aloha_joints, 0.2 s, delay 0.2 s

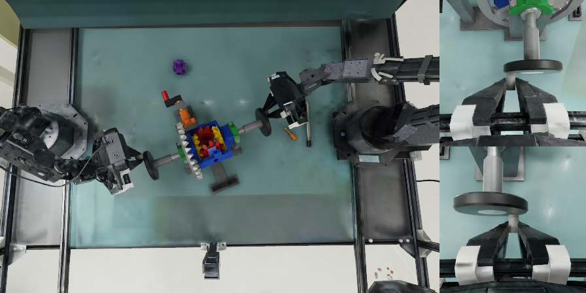R joints -28 -9 56 63 31 -102, 56 -161 71, -21 57 -79, 93 37 2, 12. L joints -36 -18 56 49 42 -92, -74 196 100, 22 -54 -82, -93 -36 -1, 12. Camera -161 -10 797, 16 -2 -99, -2 -100 2
[-0.634, -0.311, 0.978, 0.851, 0.731, -1.605, 0.19, -0.493, -0.162, 0.983, 1.099, 0.540, -1.782, 0.20]

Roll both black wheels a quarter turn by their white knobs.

[-0.633, -0.310, 0.975, 0.865, 0.729, -1.619, 0.15, -0.486, -0.157, 0.981, 1.095, 0.544, -1.779, 0.17]
